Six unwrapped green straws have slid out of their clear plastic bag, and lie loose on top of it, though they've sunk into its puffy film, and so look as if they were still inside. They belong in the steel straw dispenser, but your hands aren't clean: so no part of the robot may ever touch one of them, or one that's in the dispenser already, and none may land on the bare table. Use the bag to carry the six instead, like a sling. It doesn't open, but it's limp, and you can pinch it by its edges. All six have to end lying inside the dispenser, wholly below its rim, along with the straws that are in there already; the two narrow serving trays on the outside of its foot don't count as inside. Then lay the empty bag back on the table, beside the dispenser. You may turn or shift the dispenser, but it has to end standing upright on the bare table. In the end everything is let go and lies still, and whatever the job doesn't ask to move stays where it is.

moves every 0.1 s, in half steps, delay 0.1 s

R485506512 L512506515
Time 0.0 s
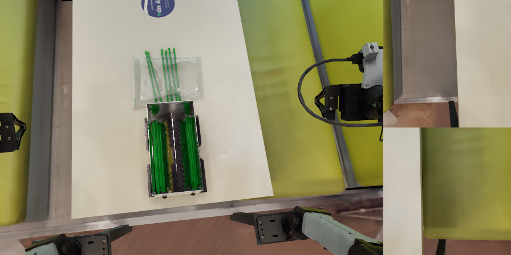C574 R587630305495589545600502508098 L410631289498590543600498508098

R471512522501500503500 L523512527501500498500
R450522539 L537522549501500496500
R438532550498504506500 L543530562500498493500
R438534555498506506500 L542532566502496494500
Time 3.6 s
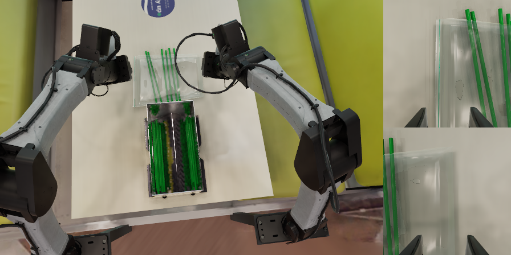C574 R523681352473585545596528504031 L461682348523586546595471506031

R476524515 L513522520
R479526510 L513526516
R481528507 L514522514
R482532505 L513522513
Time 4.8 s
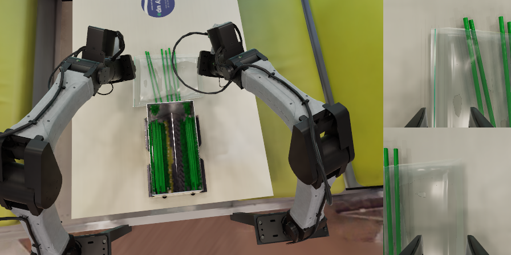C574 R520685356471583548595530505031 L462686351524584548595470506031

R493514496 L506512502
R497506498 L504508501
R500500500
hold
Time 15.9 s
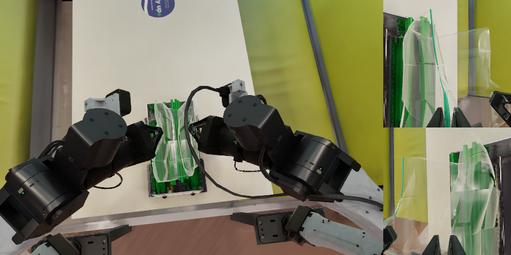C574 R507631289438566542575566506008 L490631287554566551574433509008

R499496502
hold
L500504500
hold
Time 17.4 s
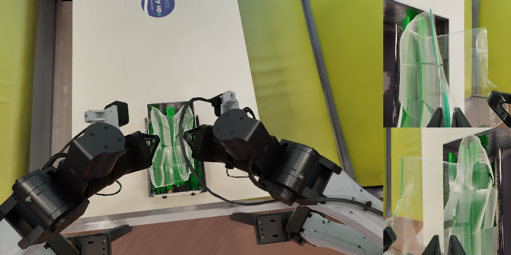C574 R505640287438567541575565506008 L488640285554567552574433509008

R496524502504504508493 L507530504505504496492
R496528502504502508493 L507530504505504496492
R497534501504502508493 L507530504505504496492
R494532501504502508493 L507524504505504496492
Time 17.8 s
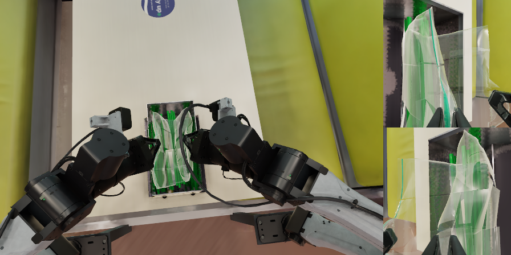C574 R505649288439567541576565505008 L488649285553567551574433510008

R494518501504502508493 L507512504505504496492
R493512503504500508493 L505506503505504496492
R493508503506500509493 L505504503505504496492
R496512499506500506493 L503508502505504496492
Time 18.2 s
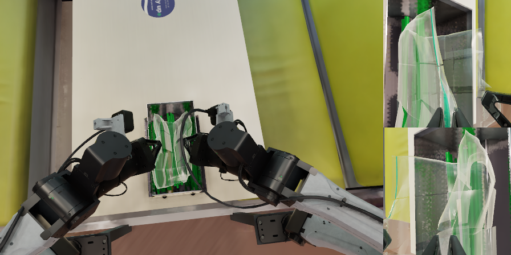C574 R504654288438567542575566505008 L488652285554567552574433509008

R498510499504500505493 L503508502
R497500501504500505493
R497500501504500505493 L503500502
R497504501 L502502501
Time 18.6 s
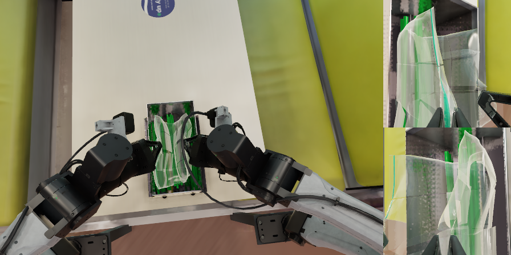C574 R504658288438566542574567506008 L488654285554566552573432509008

R498510499 L502506501
R498510499 L502508501
R498504499
hold
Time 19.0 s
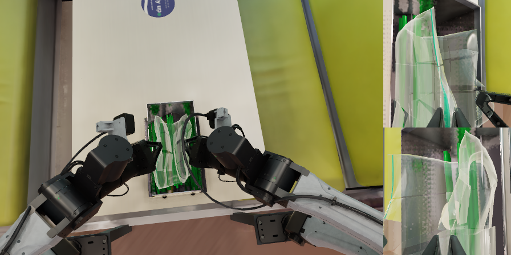C574 R504660288438566542574567506008 L488656285554566552573432509008

L502496501
L502496501
hold
hold
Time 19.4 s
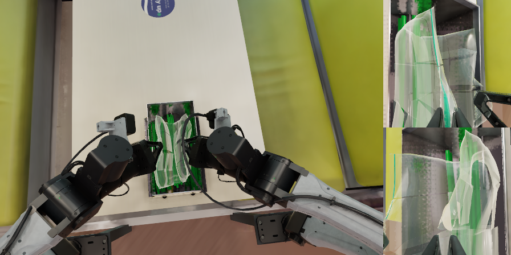C574 R504660288437565543574567506008 L489656286555565552573432507008

hold
hold
hold
hold
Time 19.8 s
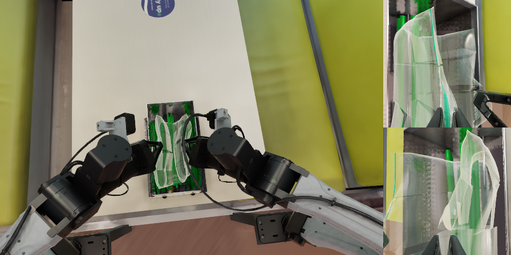C574 R504659288437565543574567507008 L489656286556565552573432507008

hold
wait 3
R500502500500500500521
R500502500500500500521
R500500500500500500516
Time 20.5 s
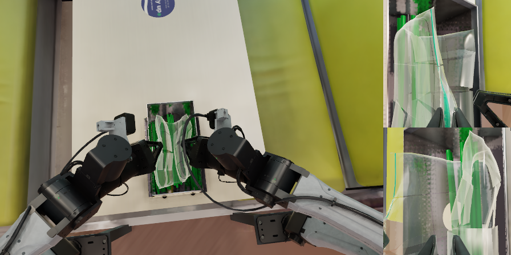C574 R504660288437565543574567507028 L489656286556565552573432507008

hold
hold
hold
R512488493
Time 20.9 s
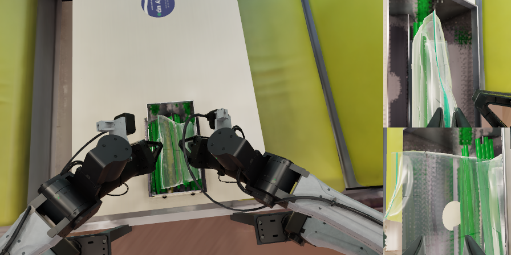C574 R504660288437565543574567507028 L489656286556565552573432507008

R522478488
R541464477 L489494498
R555458471 L479488498
R566458469496500495500 L473476497
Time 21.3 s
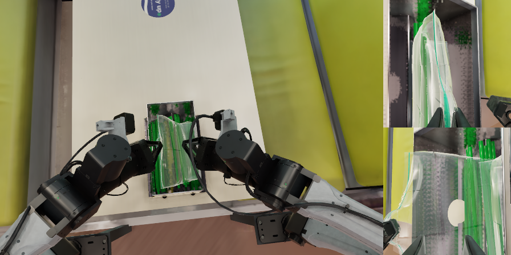C574 R508653285435562544571570508028 L487655286556564553572431507008

R571458472496500492500 L476470493
R563462477496500492500 L486460493
R554468480496498492500 L493448496
R534486484494496491500 L498442496
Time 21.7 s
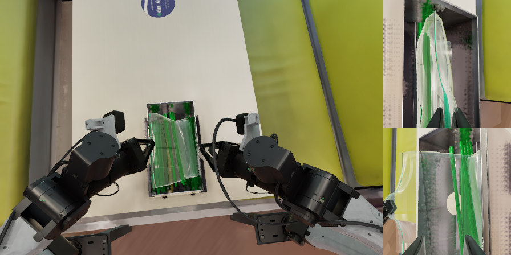C574 R516647282435561546571570507028 L484652286555564553572431508008

R518498490494496491500 L499446497
R507504493494494494500 L501452496
R503500495496496495500 L502454497495502504492
L503458499494502506492
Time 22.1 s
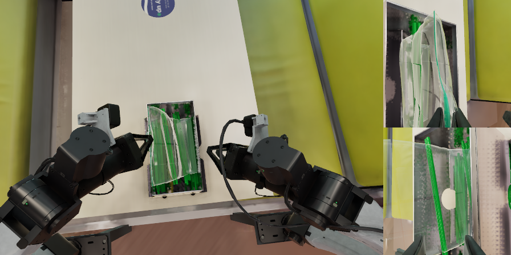C574 R520646280437563545573568506028 L484641286556562554571430506008

L504460498494502506492
L502476497495502504492
L502480494495502504492
L503482495495502504492
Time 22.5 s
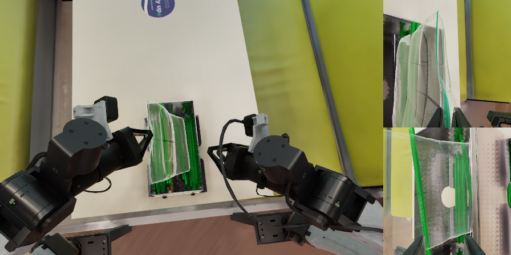C574 R520645280437564543573568506028 L484636287556563554572431507008

L504476498
L506478499
L507482497
L507484497
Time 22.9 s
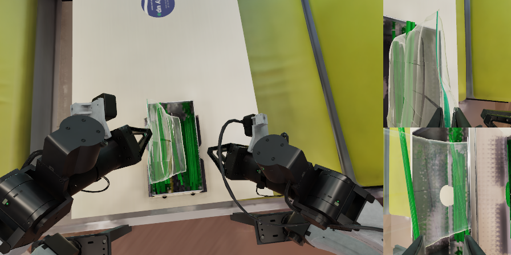C574 R520646280437565543574567506028 L484632287556563554572431507008

L507480497
L506480499
L506484499
L504492498
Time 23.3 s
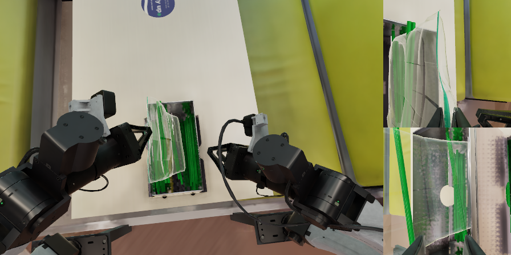C574 R520646280437565543574567506028 L485630287556563554572431507008

L504498498
L504498498
L506496499
L506496499
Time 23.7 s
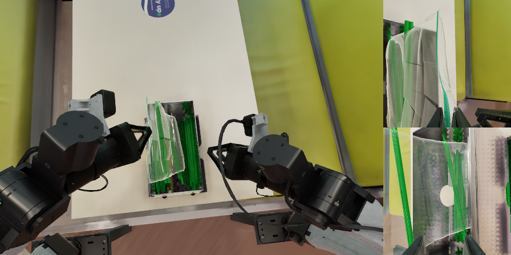C574 R520646280437565543574567506028 L485630287556564553572431507008

L506496499
L504498498
hold
hold
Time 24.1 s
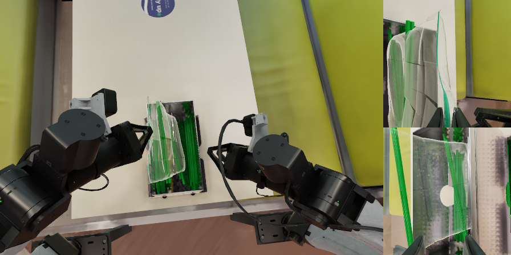C574 R520646280437565543574567506028 L485629287556565552573432507008

hold
hold
hold
hold
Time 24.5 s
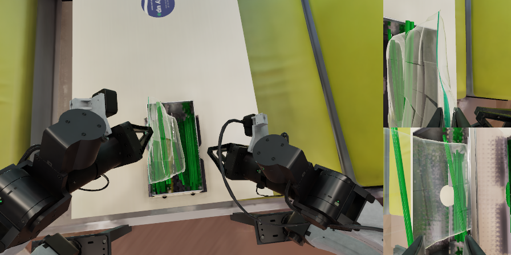C574 R520646280437565543574567506028 L485629287556565552573432507008

L502490501
L501482503
L501474503
L501472503
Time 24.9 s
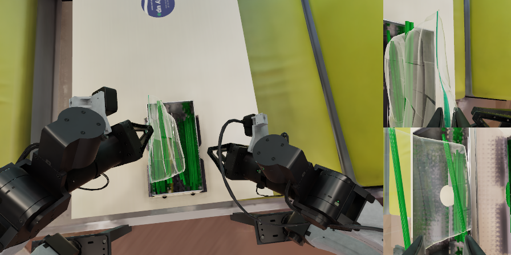C574 R520646280437565543574567506028 L486626287556564553572431507008

L499476502
L497480501
L496492499
L496502499
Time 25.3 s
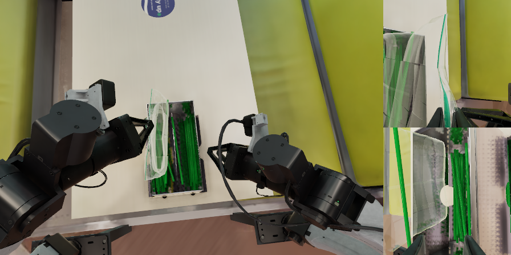C574 R520646280437565543574567506028 L486621288556563553572431506008

L496508499
L496510499
L496506499
L497504501
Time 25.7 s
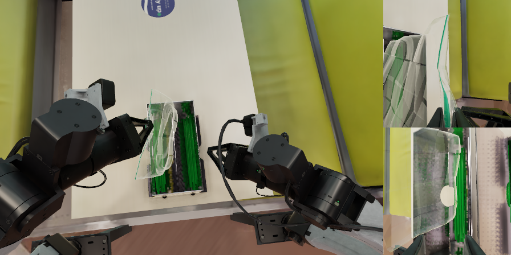C574 R520646280437565543574567506028 L486621288556564553572431507008

L498504499
hold
hold
hold
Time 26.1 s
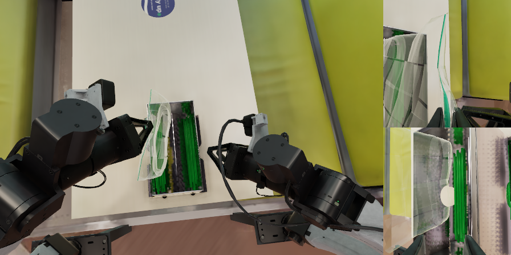C574 R520646280437565543574567506028 L486622288556564552573432507008

hold
hold
hold
hold
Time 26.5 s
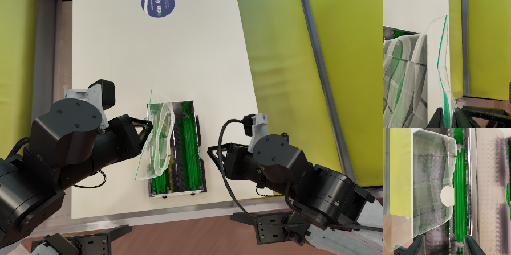C574 R520646280437565543574567506028 L486622288556564552573432507008

hold
hold
hold
hold
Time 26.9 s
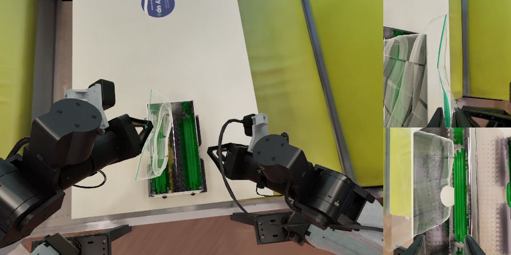C574 R520646280437565543574567506028 L486622288556564552573432507008

hold
hold
hold
hold
hold
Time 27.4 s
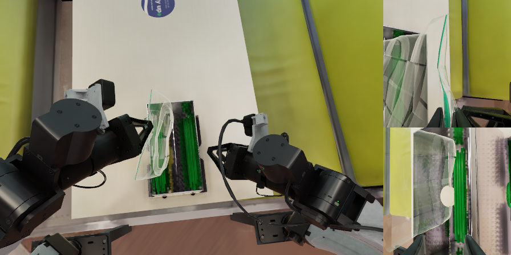C574 R520646280437565543574567506028 L486622288556564552573432507008

hold
hold
hold
hold
hold
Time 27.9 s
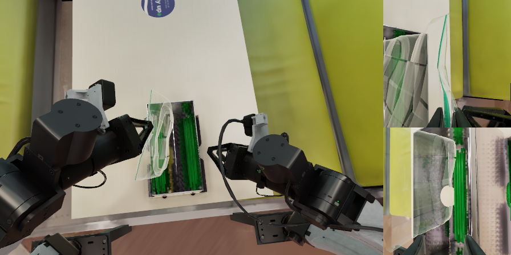C574 R520646280437565543574567506028 L486622288556565552573432507008

hold
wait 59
L494486501
L487472501
L476450503
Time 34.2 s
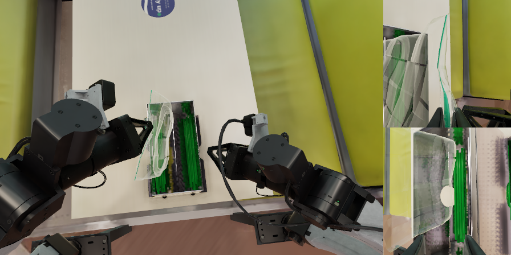C574 R520645280437565543574567506028 L485621287555565552573432508008

L468432508
L460436517
L456448519496504507492
L450464529493506507492
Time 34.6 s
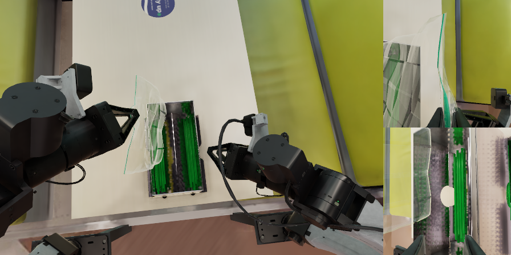C574 R520645280437565543574567506028 L479608291555561556570429508008

L449474538493508507492
L464490526491510506492
L474502536492512504492
L479508546493512503492
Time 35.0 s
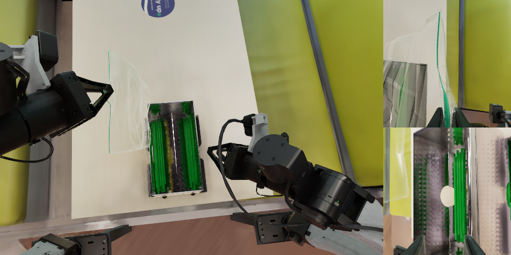C574 R520645280437565543574567506028 L471603298553563557572431509008

L480506552496510502492
L485516562497508501492
L495522566499510502492
L498522565500510500492
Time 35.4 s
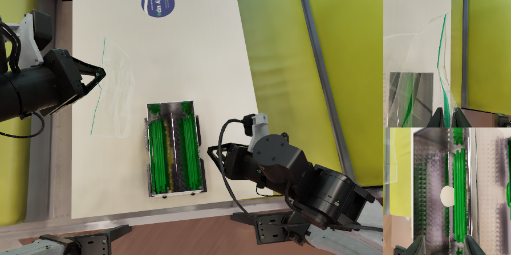C574 R520645280437565543574567506028 L467605306553565554572432511008

L500526577503508499492
L502530580504508498492
L503524576506506499492
L508530579508506498492
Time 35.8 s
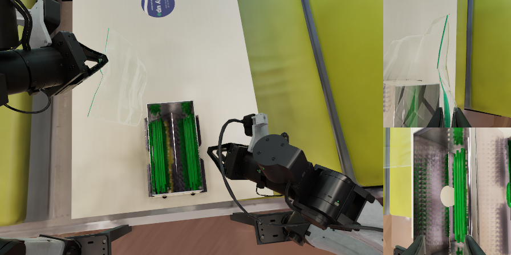C574 R520645280437565543574567506028 L466611317554567551573433512008

L509534580508506498492
L510534576508506498492
L513548578506504499492
L516560580
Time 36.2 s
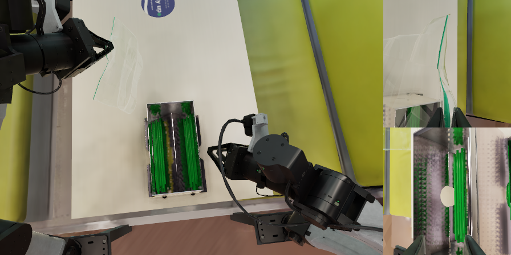C574 R520645280437565543574567506028 L467617328554566552573432510008

L518558574
L522562572
L525564571
L524562566
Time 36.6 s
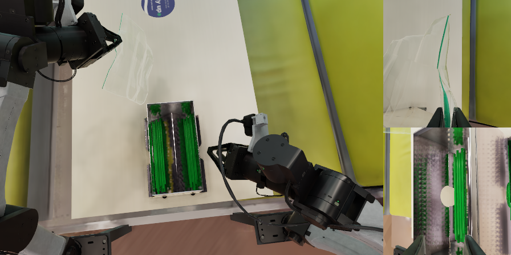C574 R520645280437565543574567506028 L469626337554566552573432510008

L519570565
L515578560
L511572553
L498574547503502502492
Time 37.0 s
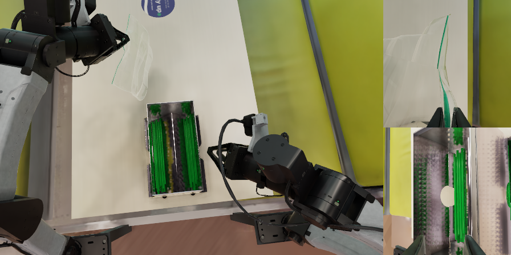C574 R520645280437565543574567506028 L470637344554566551573433510008

L484578542504502505492
L482566534506502506492
L466568530504502508492
L452570529505502511492
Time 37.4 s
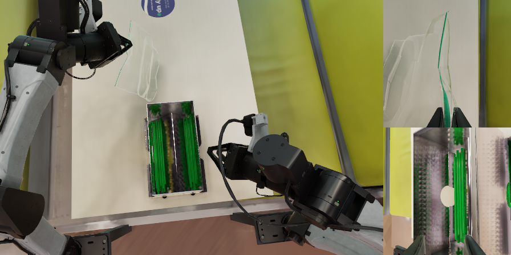C574 R520645280437565543574567506028 L469646346554567551574434510008

L460556524503502509492
L452558519502502511492
L445558514503504514492
L452554511501504513492
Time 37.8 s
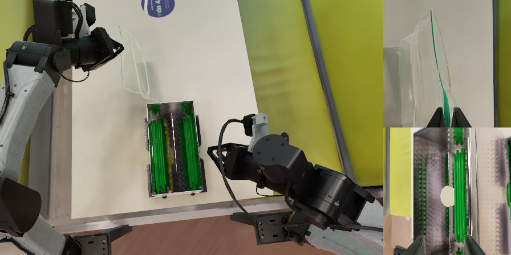C574 R520645280437565543574567506028 L462653348550569552577437510008

L444556509500504514492
L441558506502504516492
L453556505501504513492
L448564502500502514492
